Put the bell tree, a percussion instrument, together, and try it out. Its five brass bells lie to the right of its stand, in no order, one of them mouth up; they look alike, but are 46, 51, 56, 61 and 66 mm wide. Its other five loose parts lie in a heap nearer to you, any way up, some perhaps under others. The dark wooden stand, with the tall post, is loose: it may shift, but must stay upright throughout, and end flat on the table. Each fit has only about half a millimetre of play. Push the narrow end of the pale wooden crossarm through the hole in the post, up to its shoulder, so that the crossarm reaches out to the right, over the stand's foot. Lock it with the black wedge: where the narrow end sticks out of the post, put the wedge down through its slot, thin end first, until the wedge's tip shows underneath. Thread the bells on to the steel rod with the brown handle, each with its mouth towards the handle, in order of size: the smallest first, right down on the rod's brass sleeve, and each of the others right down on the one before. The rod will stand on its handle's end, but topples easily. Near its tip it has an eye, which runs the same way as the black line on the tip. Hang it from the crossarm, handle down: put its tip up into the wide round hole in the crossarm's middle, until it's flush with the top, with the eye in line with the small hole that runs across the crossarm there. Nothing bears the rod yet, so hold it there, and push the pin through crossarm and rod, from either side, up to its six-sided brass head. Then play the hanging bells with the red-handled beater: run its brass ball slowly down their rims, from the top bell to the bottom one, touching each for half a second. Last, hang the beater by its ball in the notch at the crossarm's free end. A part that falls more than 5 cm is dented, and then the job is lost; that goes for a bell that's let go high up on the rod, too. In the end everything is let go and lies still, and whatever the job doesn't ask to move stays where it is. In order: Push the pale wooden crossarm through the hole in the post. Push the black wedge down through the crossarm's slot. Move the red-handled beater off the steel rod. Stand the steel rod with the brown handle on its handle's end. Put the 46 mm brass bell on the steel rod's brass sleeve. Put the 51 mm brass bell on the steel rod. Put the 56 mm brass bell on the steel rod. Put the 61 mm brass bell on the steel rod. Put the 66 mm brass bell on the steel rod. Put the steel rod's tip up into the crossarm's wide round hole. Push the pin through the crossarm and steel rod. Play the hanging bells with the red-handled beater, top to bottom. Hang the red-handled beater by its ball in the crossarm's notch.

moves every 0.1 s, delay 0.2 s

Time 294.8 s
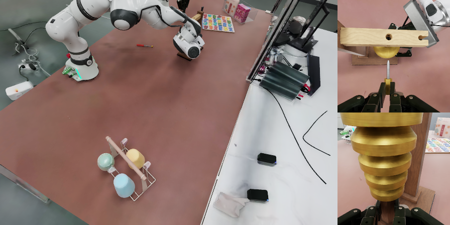C553 R548697559506541591600499494023e451599473 L531650567508597476444485419013e532555700

R501488500
R501488500
R500489500499502500490
R500490500
R500491500
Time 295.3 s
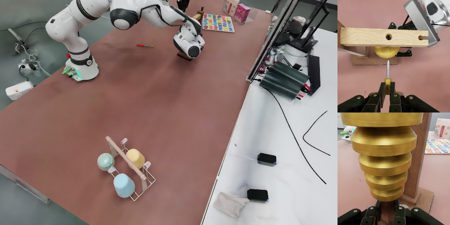C553 R549696559506541591600498494023e451598473 L531650567508597476444485419013e532555700

R500491500
R500491500
R500491501
R500492500
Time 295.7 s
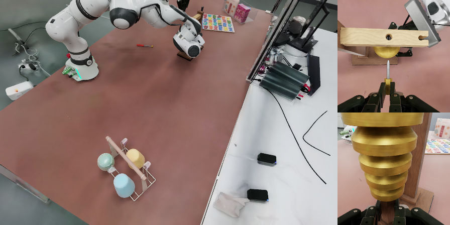C553 R549696559507542591600498494023e451597473 L531650567508597476444485419013e532555700

R501495500
R501497500
hold
hold
